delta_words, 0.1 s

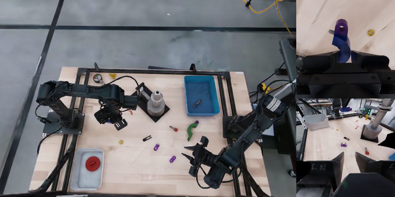R 185 905 137, -75 55 38, 44 -2 90, 27. L -174 884 293, -17 98 -14, 59 -1 -81, 19. Camera 1031, 1 91 42, 100 -1 0

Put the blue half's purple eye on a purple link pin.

R right 4 down 1 near 2 cw 1 tipright 1 close 1 L right 0 tipaway 1 ccw 3 close 19
